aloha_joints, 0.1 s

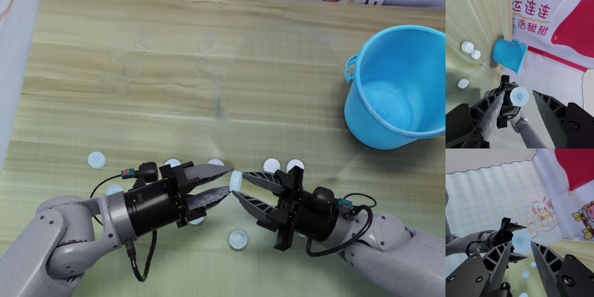R joints -76 -34 17 -97 72 -44 41, 277 -15 193, 35 89 30, 91 -24 -34, 31. L joints 114 -50 -75 -117 -137 41 9, 280 3 197, 34 -94 -7, 36 6 93, 50. Camera 139 17 862, 28 0 -96, 1 -100 1
[1.989, -0.874, -1.302, -2.037, -2.388, 0.718, 0.164, 0.64, -1.320, -0.597, 0.296, -1.701, 1.262, -0.771, 0.715, 0.40]

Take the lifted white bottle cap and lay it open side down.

[1.991, -0.796, -1.313, -2.073, -2.366, 0.661, 0.189, 0.70, -1.354, -0.540, 0.325, -1.748, 1.197, -0.713, 0.633, 0.00]
